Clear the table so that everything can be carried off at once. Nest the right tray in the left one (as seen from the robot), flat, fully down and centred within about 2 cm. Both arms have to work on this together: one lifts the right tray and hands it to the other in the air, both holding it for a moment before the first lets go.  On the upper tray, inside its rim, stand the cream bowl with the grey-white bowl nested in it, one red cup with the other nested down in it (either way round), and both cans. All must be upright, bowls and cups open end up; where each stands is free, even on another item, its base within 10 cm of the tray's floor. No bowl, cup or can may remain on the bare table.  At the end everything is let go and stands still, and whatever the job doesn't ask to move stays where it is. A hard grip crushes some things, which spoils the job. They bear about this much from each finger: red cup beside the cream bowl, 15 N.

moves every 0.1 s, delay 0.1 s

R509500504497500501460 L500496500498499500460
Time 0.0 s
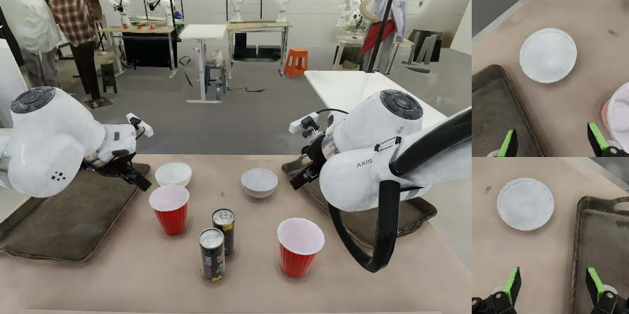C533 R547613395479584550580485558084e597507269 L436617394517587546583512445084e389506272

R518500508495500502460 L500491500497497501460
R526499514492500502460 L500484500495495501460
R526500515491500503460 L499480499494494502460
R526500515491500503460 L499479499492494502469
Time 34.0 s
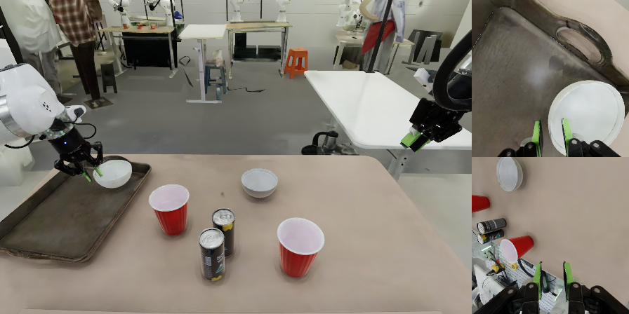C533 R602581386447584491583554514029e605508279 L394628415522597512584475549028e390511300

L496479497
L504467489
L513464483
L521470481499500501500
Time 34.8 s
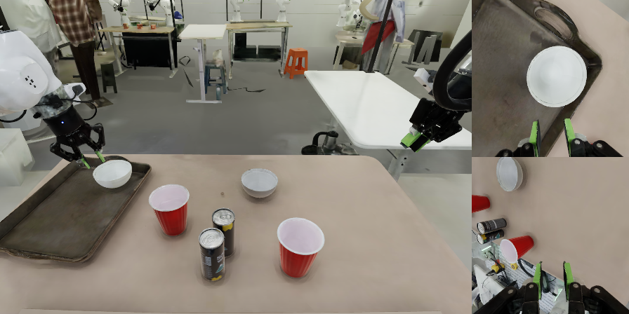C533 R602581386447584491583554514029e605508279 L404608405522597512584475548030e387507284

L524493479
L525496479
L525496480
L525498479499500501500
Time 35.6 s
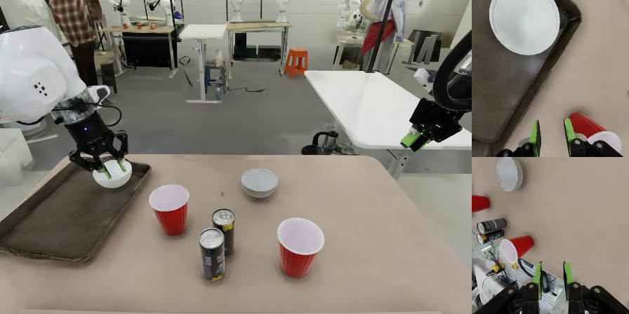C533 R602581386447584491583554514029e605508279 L426605389520597510585477548030e387506270

L524502480
L525503479500500502500
L524504480
L514502489
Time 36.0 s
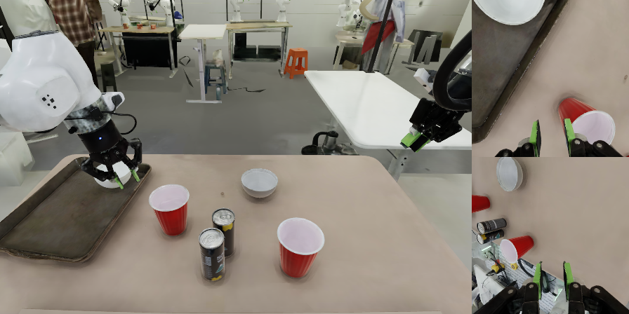C533 R602581386447584491583554514029e605508279 L437606380519598510585478548030e387507266

L511502491
L511503490
L515504488
L511502491
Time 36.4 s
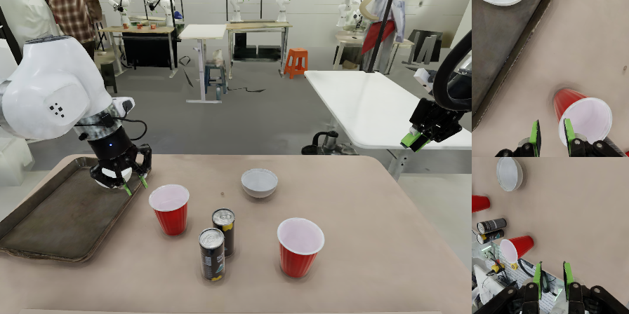C533 R602581386447584491583554514029e605508279 L443607376518598510585479548030e387507264

L506502494
L507502494
L507502495
L506501495
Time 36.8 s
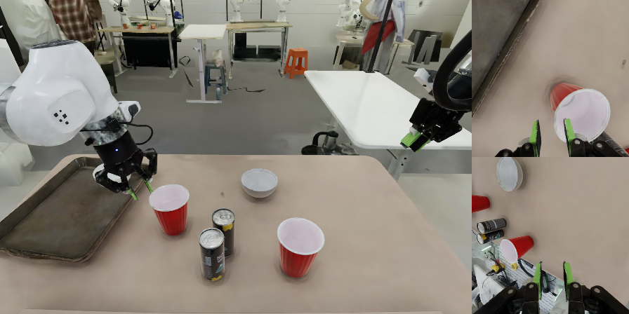C533 R602581386447584491583554514029e605508279 L446608373518598510585479548030e387507263

L505502495
L505502495
L504502496
L502500498
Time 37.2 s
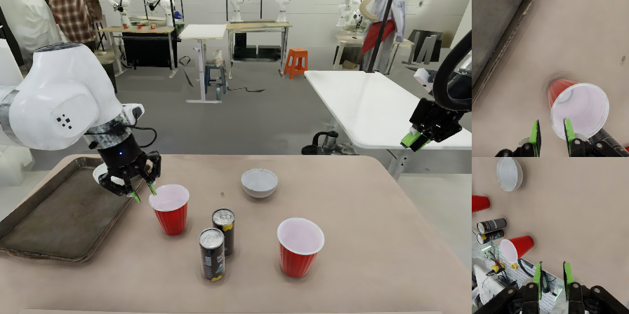C533 R602581386447584491583554514029e605508279 L448608372518598510585479548030e387507263

hold
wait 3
L502510500
L504519501
L505525503
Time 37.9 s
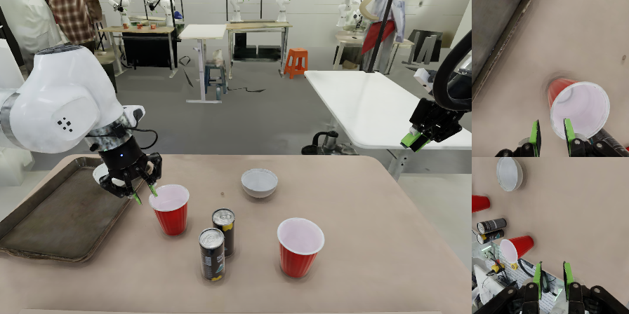C533 R602581386447584491583554514029e605508279 L449610371518598510585479548030e387507263

L506523504
L504515503
L503510501
L501504501500500500477
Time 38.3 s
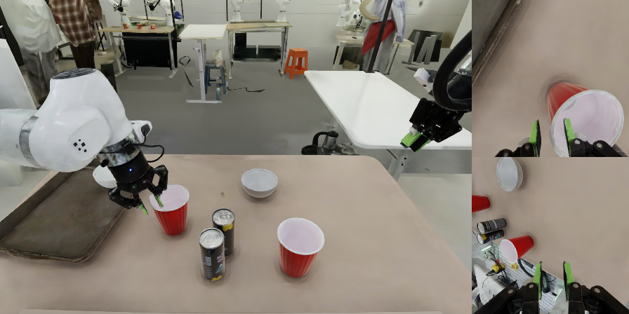C533 R602581386447584491583554514029e605508279 L451619372518598510585479549030e390506269

L500502500499500500477
L501501501499500500480
L501501501500500500491
L501500501503500495500
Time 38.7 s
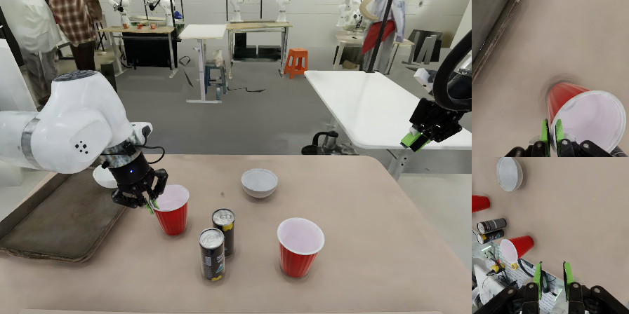C533 R602581386447584491583554514029e605508279 L451619372518598510585479549007e390506269

L501500501506500490500
L499500499507500489500
L499499498506500490500
L502493500503500493500
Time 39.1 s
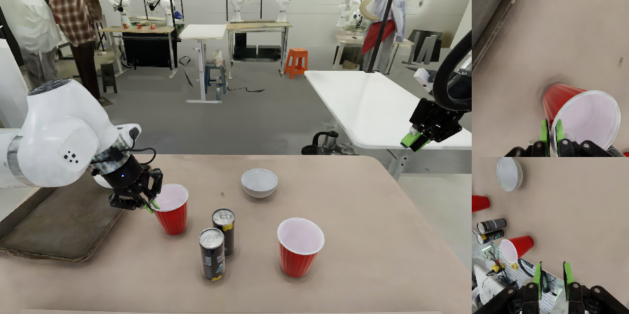C533 R602581386447584491583554514029e605508279 L451619373530594518581465547008e387507266

L501490500502501495500
L501482500500501500500
L500477499498500503500
L499475500497500505500
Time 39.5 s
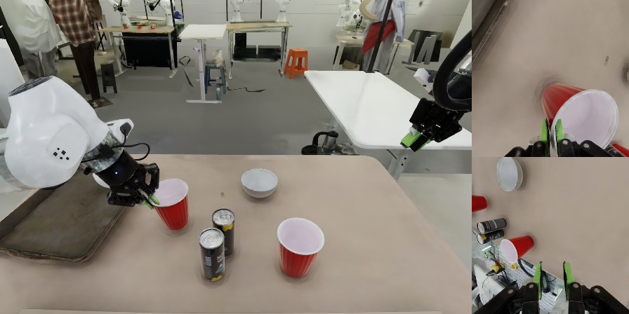C533 R602581386447584491583554514029e605508279 L452614372534592520580460546008e384507263

L498477501497500505500
L499489499498500503500
L499496500
hold
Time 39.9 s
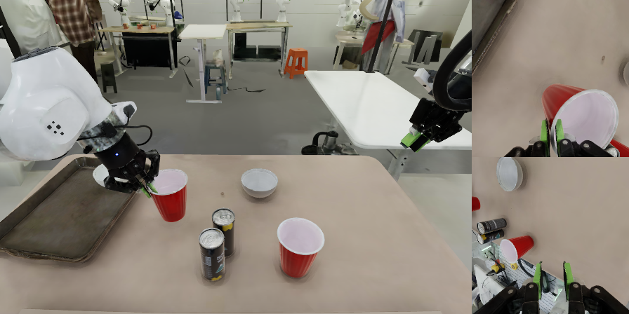C533 R602581386447584491583554514029e605508279 L452607373530594517581466547008e384508260

hold
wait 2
L492493499
L484487497
L474484494
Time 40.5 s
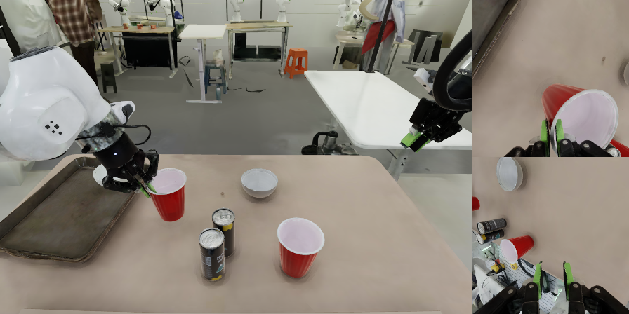C533 R602581386447584491583554514029e605508279 L450605373530594517581466547008e384508258

L470486493499500501500
L469491493
L469493493
L467498493500501501500
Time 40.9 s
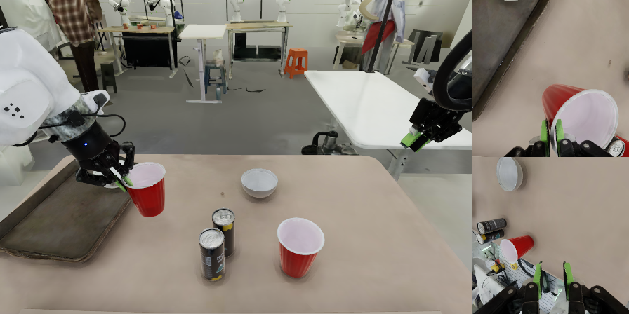C533 R602581386447584491583554514029e605508279 L438600370529594516581467548008e380510250

L466500493
L467501493499500501500
L468502492
L468504493
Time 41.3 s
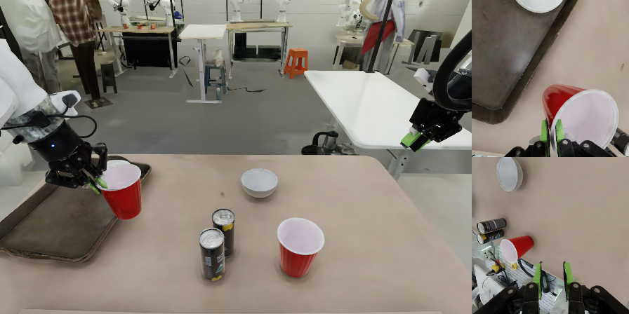C533 R602581386447584491583554514029e605508279 L424600368528595516582468548008e378513243

L468505493499501501500
L468506493
L468506493
L468507493
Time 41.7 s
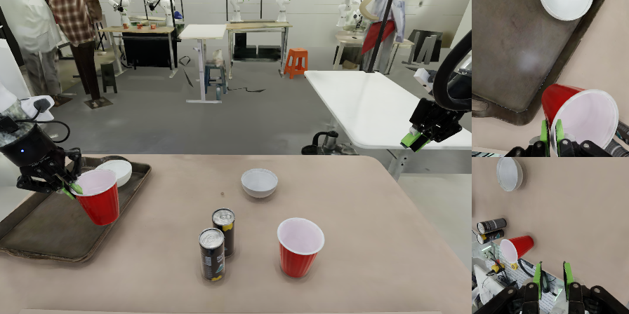C533 R602581386447584491583554514029e605508279 L411602365527595515582469548008e377515239

L469507493500500501500
L482504496
L485504496
L485505496
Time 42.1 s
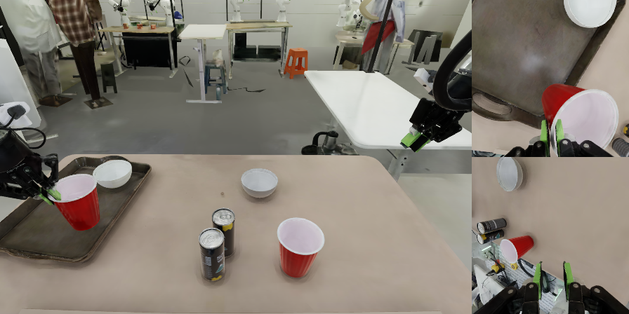C533 R602581386447584491583554514029e605508279 L400604363526595515583470548008e378517235

L480505495
L487503496
L491502497
L492502498
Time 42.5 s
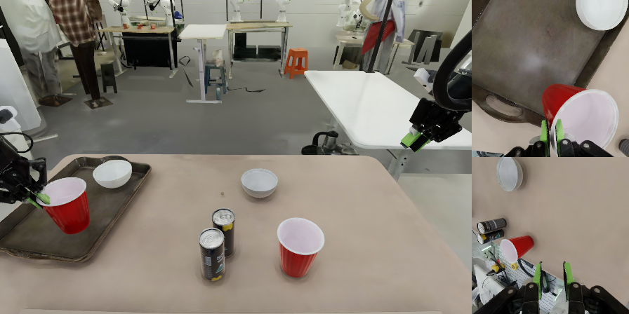C533 R602581386447584491583554514029e605508279 L394605362526595515583470548008e378517234

L491502498
L492502498
L493502498499500501500
L493502498
